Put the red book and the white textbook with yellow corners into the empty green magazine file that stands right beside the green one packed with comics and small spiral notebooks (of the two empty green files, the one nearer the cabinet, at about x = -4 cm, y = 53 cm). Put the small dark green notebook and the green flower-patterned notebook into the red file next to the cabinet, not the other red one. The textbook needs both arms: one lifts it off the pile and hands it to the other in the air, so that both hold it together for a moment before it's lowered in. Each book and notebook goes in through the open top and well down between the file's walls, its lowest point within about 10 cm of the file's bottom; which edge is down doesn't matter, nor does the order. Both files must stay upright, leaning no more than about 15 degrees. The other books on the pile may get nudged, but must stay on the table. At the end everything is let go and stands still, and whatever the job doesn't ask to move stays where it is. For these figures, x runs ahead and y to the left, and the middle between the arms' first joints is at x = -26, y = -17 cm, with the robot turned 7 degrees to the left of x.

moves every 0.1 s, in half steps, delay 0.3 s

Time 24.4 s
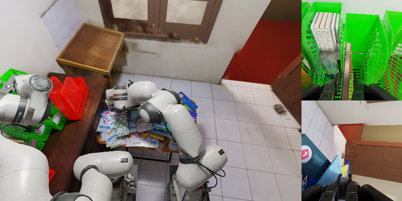C556 R505750444588532535528405514015e513659352 L340668357430569517519496598028e440623239

R509470484
R509472484
R509474484
R509474484
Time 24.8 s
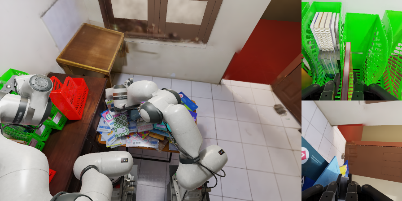C556 R505748444588532535529405513015e513658352 L340668357430569517519496598028e440623239

R511476483
R509482484
R508492486
R507500490
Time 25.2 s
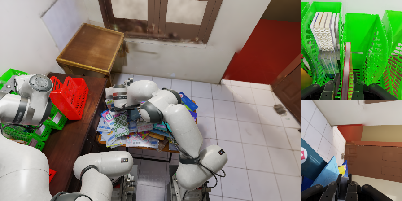C556 R505746444588531535529405513015e513656351 L340668357430569517519496598028e440623239

R504506495
R502508501
R499508504
R498506506
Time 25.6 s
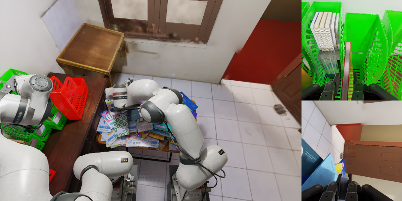C556 R506743442589531535528405514015e514653350 L340668357430569517519496598028e440623239

R496506505
R496506505
R494506505
R494506505
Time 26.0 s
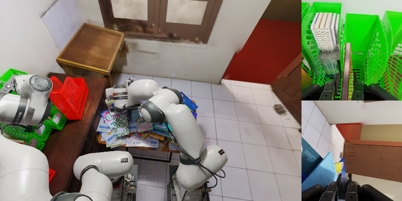C556 R507744442589531535527405514015e514653350 L340668357430569517519495598028e440623239

R494506505
R494506505
R494496498496502501490 L504488499
R493488489492504500490 L509474498
R493476481488508497490 L522452496
R491462472483508493490 L536438492501500496500
R491450466480510490490 L560434488503502490500
R491442460478512489490 L575436485505506485500
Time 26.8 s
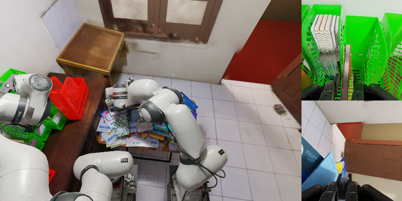C556 R506744441589532534529405513015e514653350 L340667357429569517519496598028e440623239

R492446462479510492490 L574450482505508485500
R494444463479510492490 L584460483506510481507
R496444463479510492490 L594468484507512477507
R497440462478512491490 L604470487506516473507
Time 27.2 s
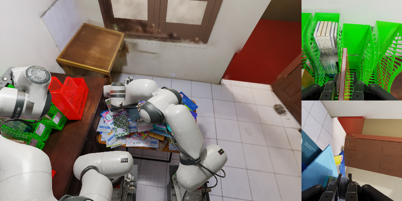C556 R505739438591532527528406519015e513653349 L346656358431570519521494598028e442624237

R497452468481508492490 L583480489504512478500
R497452468481508494490 L586482490504514478500
R496450465481510494490 L592486492505514476500
R497444462477512493490 L607482492506516473500
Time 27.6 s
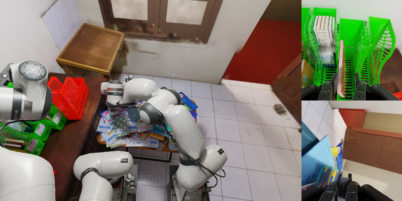C556 R504734434593532520527407523015e512652348 L356650357437574524524489596035e443628233

R497450468481508494490 L588486491504514478500
R495450467481508494490 L591486489504514478508
R496450463479508494490 L597490489505514476508
R497444460477510493490 L609490491506516473506
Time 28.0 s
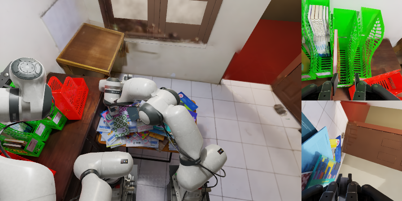C556 R503729430594532513527408529015e511652348 L368647357447579531529483594035e442632229

R498452466481508494490 L588492491504514478500
R496452465480510496490 L591492489504514478500
R496450463478510496490 L597494489503516476500
R497446460476512495490 L612494489504516474500
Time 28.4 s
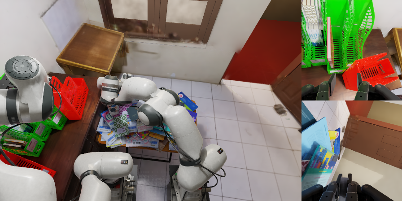C556 R502724426595531507527410535015e510652347 L380644357457583536532476592043e441635227

R497454468481508494490 L591496489502514480500
R495456467481508494490 L593496488502514478508
R496456463478510496490 L598496487503514476508
R495452459476512495490 L610496487504516472505
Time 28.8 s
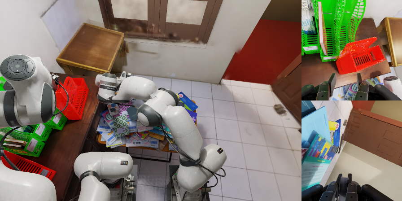C556 R502718421595531500528413540015e509652346 L392642357468585541536470589043e440638225

R497460468480510496490 L589498487502512478500
R495460467481510494490 L594498484502512478500
R494462465479510494490 L601498484504512474500
R493460458477512493490 L613496485504512472500
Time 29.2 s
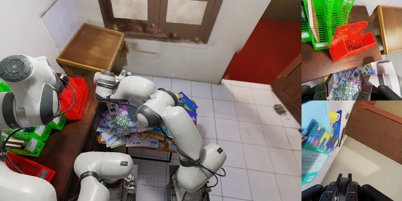C556 R501713417595529494528416546015e509652345 L403641357479587545538465585051e439640224

R495468467481510494490 L592496484503508476500
R495468467481510494490 L594498484503508476500
R496468465480512496490 L601498482502510473500
R495464461478514496490 L614498481502512471500
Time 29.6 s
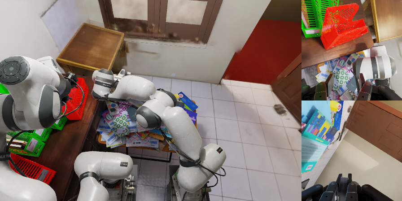C556 R500708413596527489529419551015e508653345 L415640357491587549540459582051e437642223

R496468465481512494490 L593500482500510477500
R497460462478512491490 L593502482500510477500
R496458457475514493490 L599504481502510473500
R495456455471514492490 L613504479500512471500
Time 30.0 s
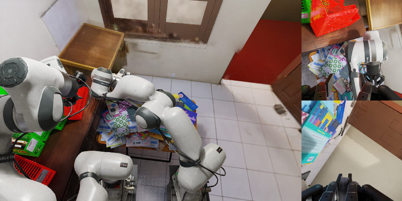C556 R499705409595527484531422554015e507653344 L427638357503586551540452578051e435643222

R496464463475512493490 L593508482500510477500
R496464463475512493490 L595508482500510477500
R497458455473514492490 L601506484502510473500
R496452451471516492490 L609506484504512472500
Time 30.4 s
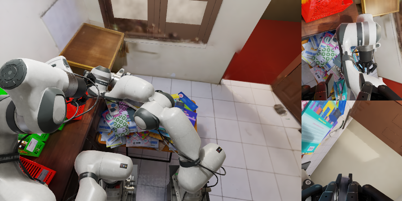C556 R498700404595524478532425558017e505655344 L439636356515584552540447575051e433645222

R497456455473514494490 L591506487505508476500
R498458458473514494490 L583508489504508478500
R499460460474514495490 L576508489504506480500
R501462463475514493490 L572508490504506480500
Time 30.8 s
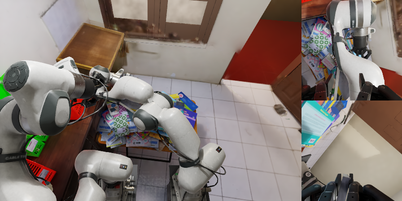C556 R497697401594521474533428561020e504657344 L451635355526582551539442572051e431646221

R503464463475512493490 L565508492503504482500
R502466465475512493490 L557508492503502484500
R502466465475512493490 L550508492500502485500
R501466467477512493490 L545508490500502487500
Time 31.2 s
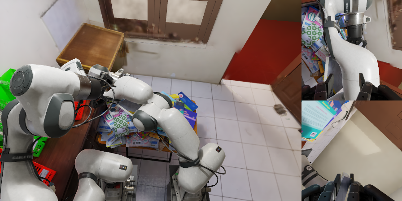C556 R496695398593520470535431563022e503658344 L459635355534579552538438569051e429648221

R501466467477512493490 L542508492501502488500
R501466467476510495490 L542508492501502488500
R503468468476510495490 L543508490501502488500
R503468470476510495490 L538508490501500490500
